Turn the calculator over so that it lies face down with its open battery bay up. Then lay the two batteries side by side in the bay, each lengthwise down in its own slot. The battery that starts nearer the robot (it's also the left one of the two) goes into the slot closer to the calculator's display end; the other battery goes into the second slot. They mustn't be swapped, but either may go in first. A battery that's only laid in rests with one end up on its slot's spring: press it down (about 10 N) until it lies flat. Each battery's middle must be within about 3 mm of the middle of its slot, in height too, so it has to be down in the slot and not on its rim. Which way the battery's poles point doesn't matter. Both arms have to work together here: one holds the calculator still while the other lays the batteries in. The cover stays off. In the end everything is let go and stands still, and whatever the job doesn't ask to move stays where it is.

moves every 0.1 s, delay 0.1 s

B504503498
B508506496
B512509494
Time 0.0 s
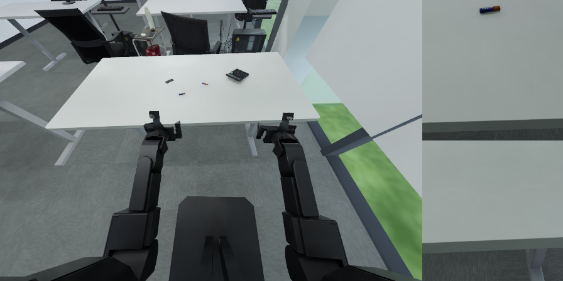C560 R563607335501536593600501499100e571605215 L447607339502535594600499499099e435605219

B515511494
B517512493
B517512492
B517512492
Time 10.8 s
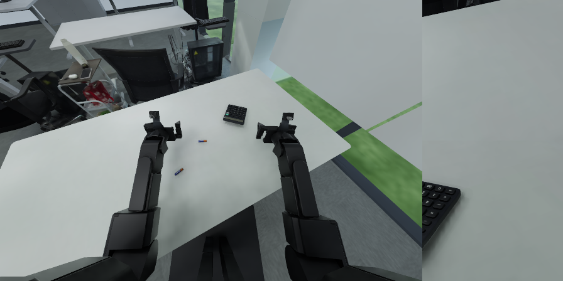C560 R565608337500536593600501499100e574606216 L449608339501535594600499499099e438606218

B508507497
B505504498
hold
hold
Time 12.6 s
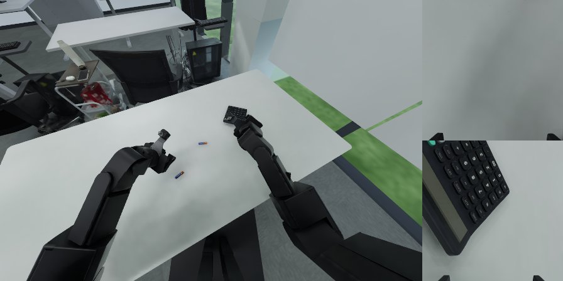C560 R534615344518553583544420541044e575608247 L455619295523590537579505439049e403596214

R468512516493490474500 L510502459484517507487e463476515
R467512516493491474500 L506502459485518510491
R475506511496494486500 L505498480493510504495
R488503504499498497500 L503496495500505501500e488491510
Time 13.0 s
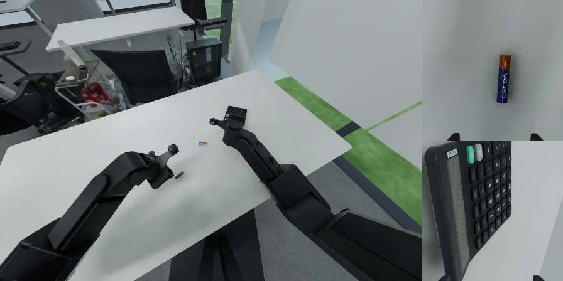C560 R524618349524553581517415550044e573605257 L457620282519597516566499425038e394590217

R499504499 L500498502e496497505
R500504499 L500497501
R500504499 L501497502
R500503499 L501498502
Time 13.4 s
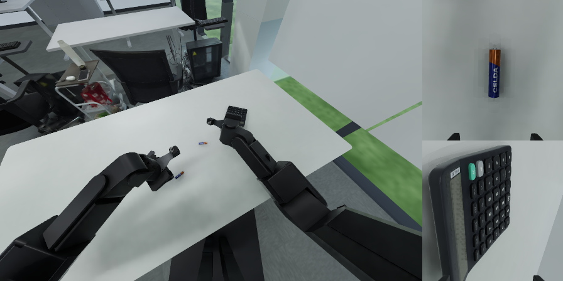C560 R525619349525553581517415550044e571605259 L457620282519597517566500425038e392588219

R500502499
hold
hold
R502513502 L497506498
R505524504 L495514495500501500500
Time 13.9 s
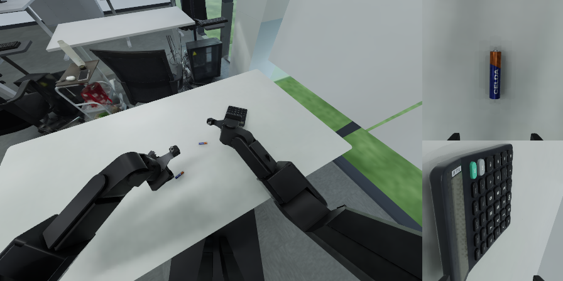C560 R525619350525552582518415549044e571605259 L457619283520596519566501425038e390587220

R508533503 L492519492e483484501
R509534501498499498500 L491522490496499502500e482482504
R506525498497499498500 L491516492497501503500
R508520500497500498500 L498511498
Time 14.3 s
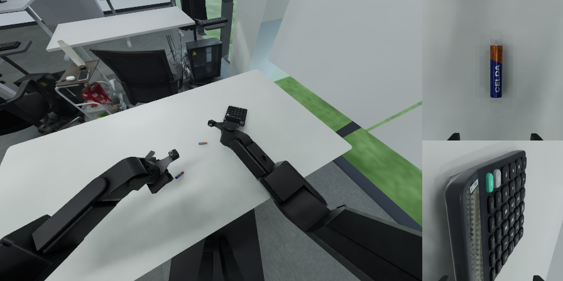C560 R525628352524552582517415549044e571605259 L455624282520596518565501424038e386583220

R509516506 L501510499
R509512505 L501509499e495495510
R509507507 L502509499e493494512
R507502511 L499508500
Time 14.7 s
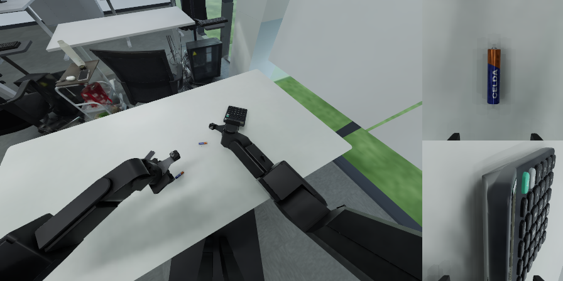C560 R526634353524554580517416552044e571605260 L456626281520596518565501424038e385582222

R508500513 L499508501
R506497511 L500507500
R506497510 L499506502e496496510
R506498511 L500506502e495495512
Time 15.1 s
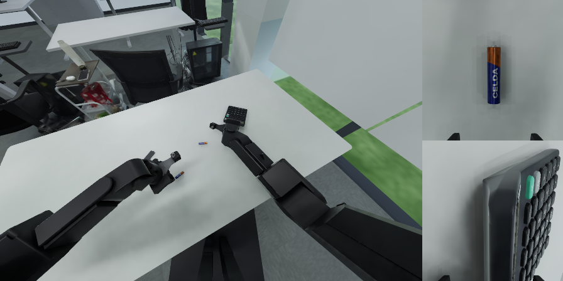C560 R527634355524554581516416552044e571604261 L457627282521596518565500424038e384580224

R507498513 L498506501
R507499513 L499507500
R507499510 L500506500
R507499506500501500460 L500505501e498498506
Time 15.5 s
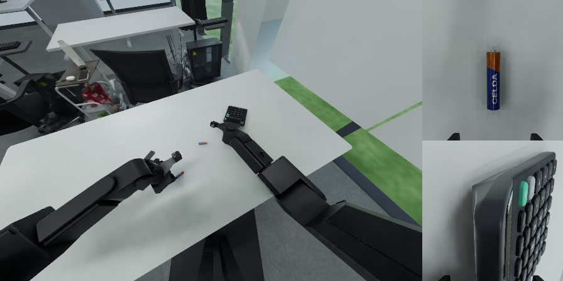C560 R528634358524554581516416551044e571603263 L456628282520596517565500424038e383579227

R506499504500501500460 L499504501e498498506
R504497504501500500472 L497504500
R504497504501500500486 L497504500
R504498504500500500486 L498504500
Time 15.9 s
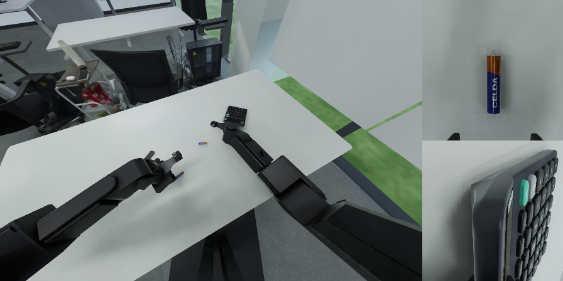C560 R528635358524554581516416551015e571603263 L457628282520596518565501424038e383579228

R503497504500500500486 L498503500
R504497504 L499502500
R503498503
R502498502
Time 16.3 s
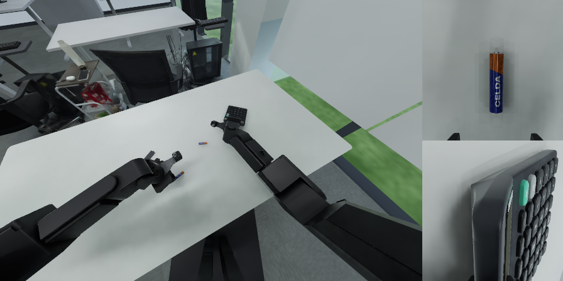C560 R529635359524554581516416552015e571603263 L456629282519597517565501424038e383579228

R502498502
R501498501
hold
hold
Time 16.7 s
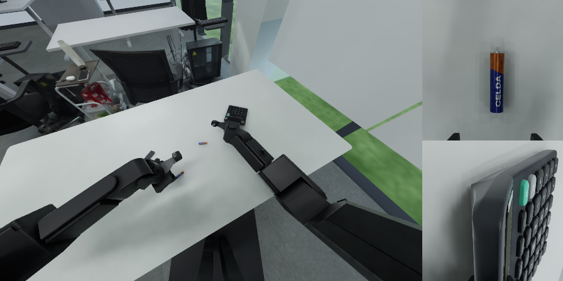C560 R529635359524554581516416552015e572603263 L456629282519597517565501424038e383579228

R500479499510505507490
R500458498520510513490
R496460489517505522490
R489479480509498530490
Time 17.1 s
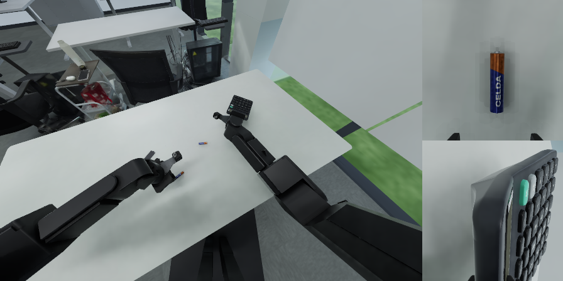C560 R531620362523540589535412531015e572604260 L456629282519597517565501424038e383579228

R493487478507496532490
R497486482507496532490
R500485483507497532490
R500486483507497532490
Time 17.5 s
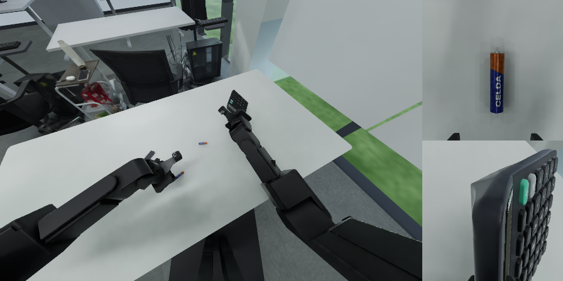C560 R528614357498535594571435526015e573608248 L456629282519597517565501424038e383579228

R499489482507497532490
R498490482507497532490
R498495482499498531490
R497499483491497531490
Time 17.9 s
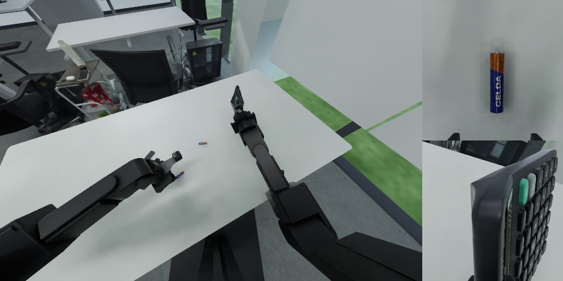C560 R529610352480523595592472526015e573610239 L456629282519597517565501424038e383579228

R494496484490497532490
R494497485489498531490
R494501484488498532490
R494502484488498532490
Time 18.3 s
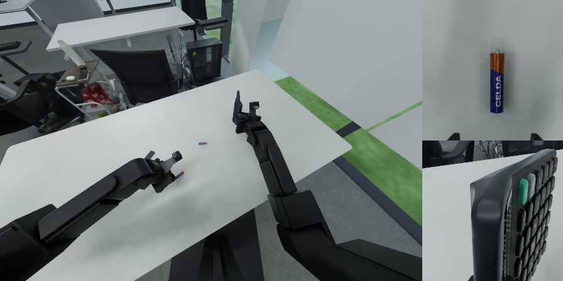C560 R528608349464524590592522531015e570611234 L456629282519597517565501424038e383579228

R495503484488498531490
R495503484488497531490
R495506485486497531490
R495511486485498530490
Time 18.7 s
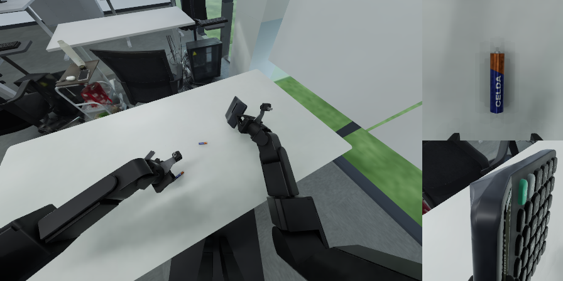C560 R527606345449518584570565529015e566612230 L456629282519597517565501424038e383579228

R494517487482500529490e487502487
R494523488478501528490e488502488
R493524487478500526490
R494522489479502527490
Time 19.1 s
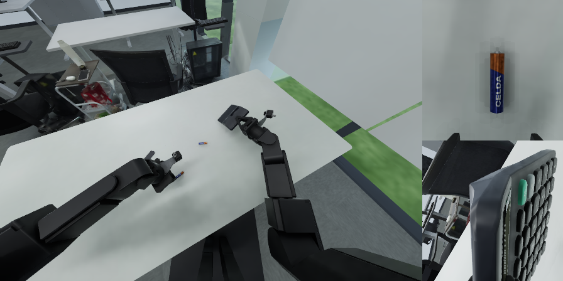C560 R527612343442517579532595503015e560613228 L456629282519597517565501424038e383579228

R493522490482502523490
R493523491485501519490e497501493
R495525492491500511490e509500494
R494528491497498500490
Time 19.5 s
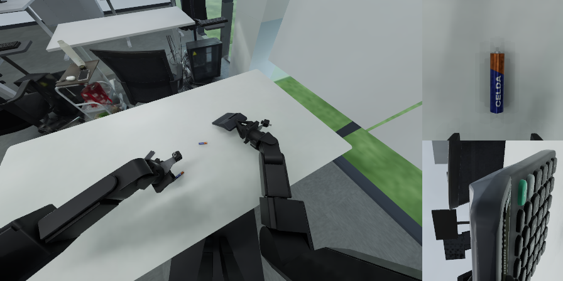C560 R526617342439514578509599490015e557613227 L456629282519597517565501424038e383579228

R496523491497499499490
R494515490497499500490
R494508491
R494508491
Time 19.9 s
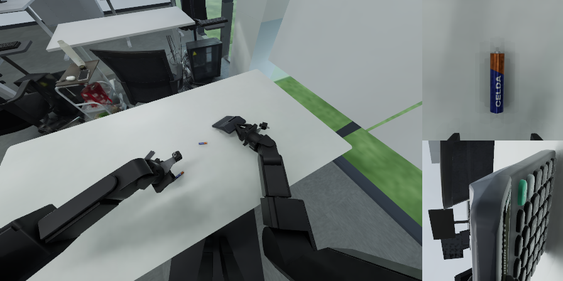C560 R526620342439515578510599488015e559613227 L456629282519597517565501424038e383579228

R494508491
R494508491
R495507493
R496506494
R497505495
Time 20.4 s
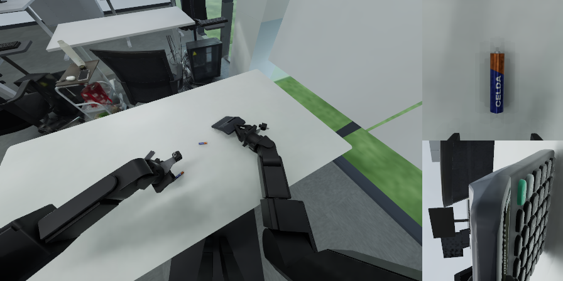C560 R525621341439515578510599488015e559613226 L456629282519597517565501424038e383579228

R498503497
R499502499
R499502499
R499502499
R499502499
hold
R502504497494499496514
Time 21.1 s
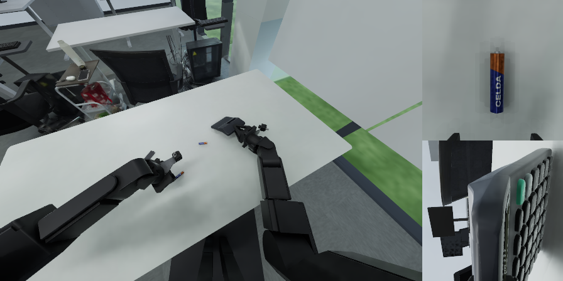C560 R525622340439518577511598485016e559613225 L456629282519597517565501424038e383579228

R503506495490499493509
R504502496492499491517
R508494500495500490510e518499508
R509492503495500490517e520498512
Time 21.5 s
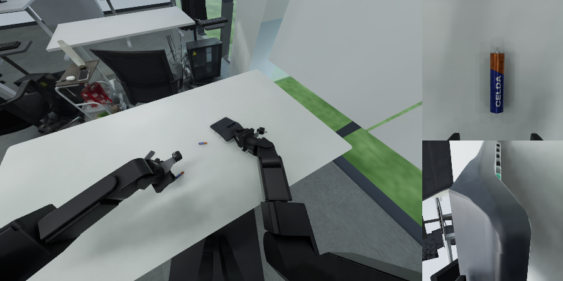C560 R525629336441537572519593468032e560613225 L456629282519597517565501424038e383579228

R507491504495499490512
R505490507496499491516
R503486512497499491511
R505486515497500491517
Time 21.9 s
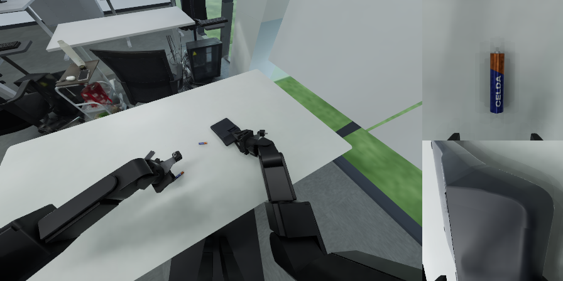C560 R526634333446556563531583454053e565612229 L456629282519597517565501424038e383579228

R504487515496499491512
R503492514495499490517
R504496514495500490512
R507496510496500492507
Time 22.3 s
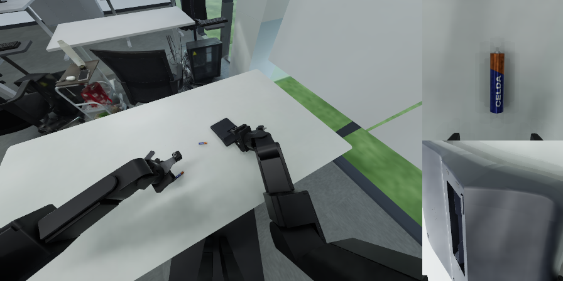C560 R525633334452568556541573445073e566612236 L456629282519597517565501424038e383579228

R510498505497500494500
R511497505498500495500
R512495504500501496500
R513494503501501497500
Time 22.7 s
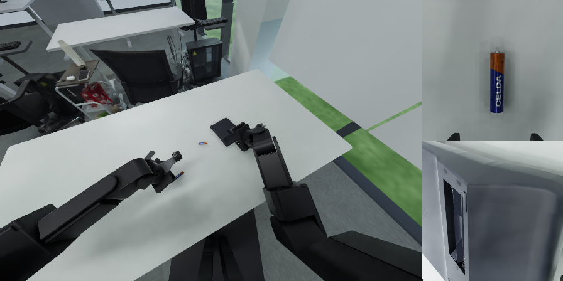C560 R526633333455573551545568442074e568611240 L456629282519597517565501424038e383579228

R513493503
R511494504
R508495504
R506495504
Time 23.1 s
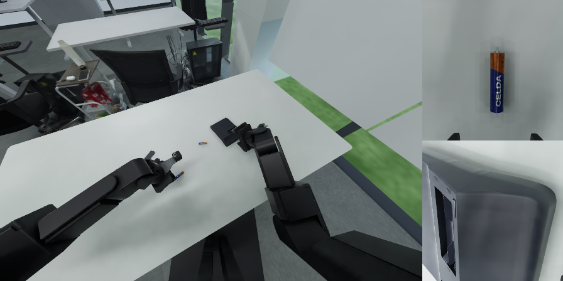C560 R528633333456574551545567441074e569610241 L456629282519597517565501424038e383579228

R506495504
R506495504
R506495504
R505496504
R503497503
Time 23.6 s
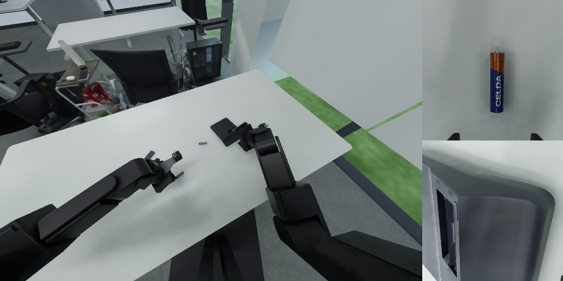C560 R529633333457574552546567442074e570610241 L456629282519597517565501424038e383579228

R502497503
R502498503
R501498503
R501498502
R501499502
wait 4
R499494500502502502471 L503506501
R498488500506504504471 L505512503
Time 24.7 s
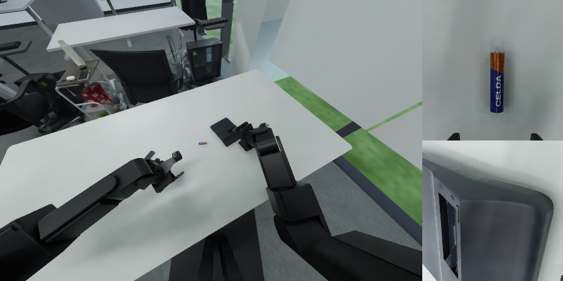C560 R530632334458574553545568442062e569611239 L456629282519597517565501424038e383579228

R489490494510503508460 L507516503
R478502482509500511476 L508515504499501500500
R474513475505499511469 L507513506e504505512
R479512481504500509482 L506512507e503504512
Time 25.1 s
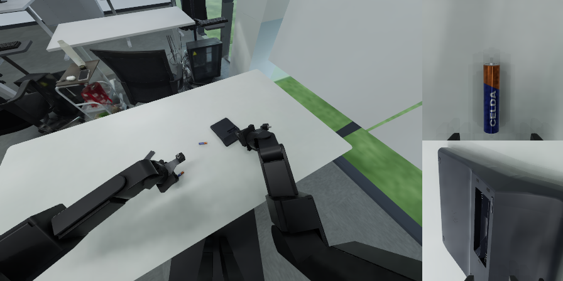C560 R526629331453560564538580453006e566612231 L459635283520597516565499424038e385582229

R487507490502501505495 L503508504
R490511493499501503500 L502506503
R492513495e502500496 L505505504
R493514494497500503500e504500497 L505504504
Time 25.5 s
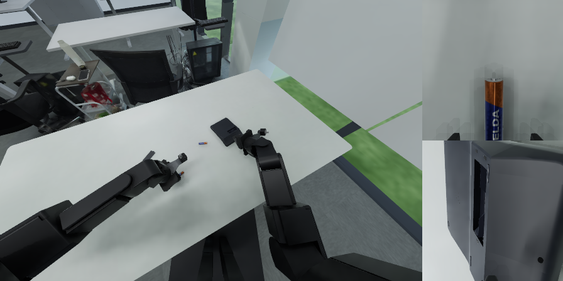C560 R524630331452555568533584457000e564613225 L459638284519597516565499424038e386582231

R493515492497498501500 L504503504
R496515493 L503504504
R495517493 L504504503e501501509
R495517492497499501500 L505504503e501501509
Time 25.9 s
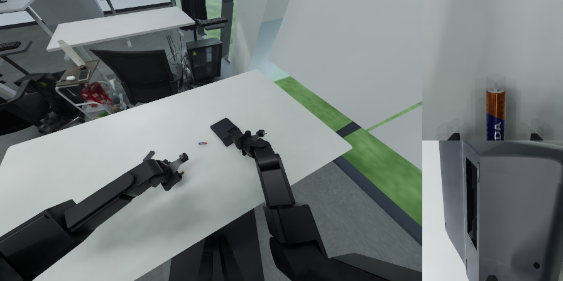C560 R524632331451554568533584457000e564613225 L461640285520597516565499424038e387583232

R496517492497499501500 L503504503
R496517492 L501505503
R497514493 L500505503500500501484
R497511493e506500498 L500505503500500501484
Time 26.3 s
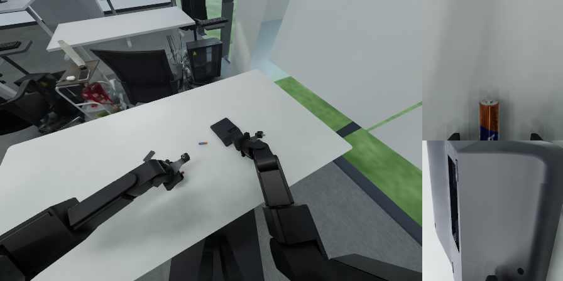C560 R523635329450555567534584457000e565613223 L461640284519597517565500424030e387583231

R497508494e506500498 L501505500499500500492
R497508493 L501505499
R495507494 L500505500
R495507494 L500505500
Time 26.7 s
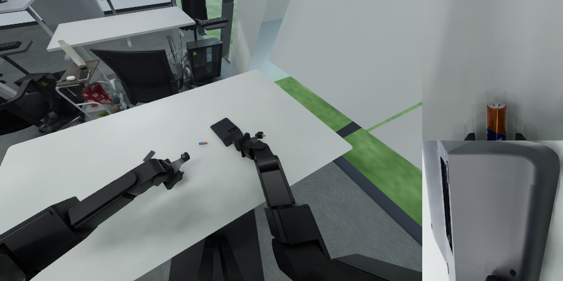C560 R524635329451555568533584457000e566612223 L461640284520597517565500424021e387583232

R495507494 L500505500500500501478
R496507494 L500505500500500501478
R497507495 L501505498499500501491
R498506495 L500505498499500501492
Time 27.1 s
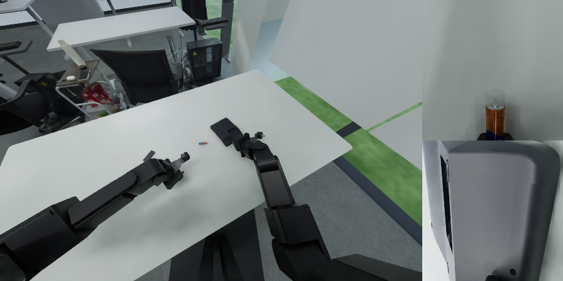C560 R523635329450554568533584457000e566612223 L461640285520596517565500424009e387583232

R498506495 L501504498499500500492
R498506496 L501504498
R498506496 L500505499
R498506496 L500504499
R498506496 L500505499
R498506496 L500505499
R498506496 L500505499
R498506496 L500505499
R498506496 L500505499
R498506496 L505483503
R498506496 L509462507
R498506496 L525456522502501498492
R498506496 L538461533504502495492
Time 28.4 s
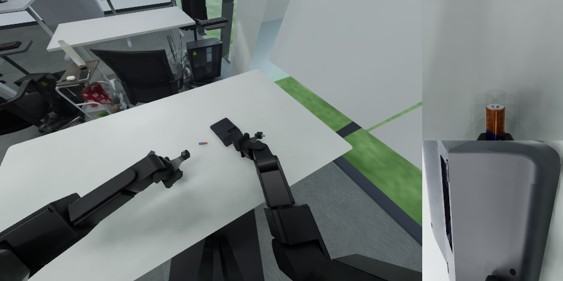C560 R523635329450554568533584457000e566612223 L463632286516598512565499424009e390585238

R498506496 L546475540502502494492e528513553
R499506496 L543486540500502496492e528506559
R498506496 L540492541499503499492
R499506496 L542493539498501498492
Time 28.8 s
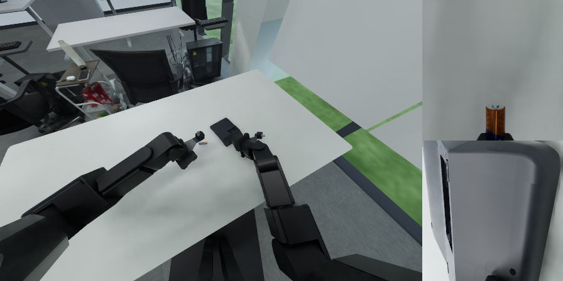C560 R523635329450554568533584457000e566612223 L483624303523597511564494423009e403588260

R499506496 L544494539498501497492e535496552
R499506496 L542494540498501498492e532487554
R499506496 L537493543500502501492
R499506496 L542493540498501498492
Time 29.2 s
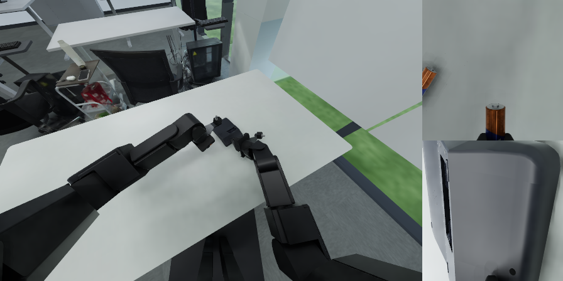C560 R523635329450554568533584457000e566612223 L497622317526596508562490423009e416586276

R499506496 L543495538497501498492e537482544
R499506496 L540494540498501499492e535474545
R499506496 L534495543500501501492
R499506496 L537498537498500499492
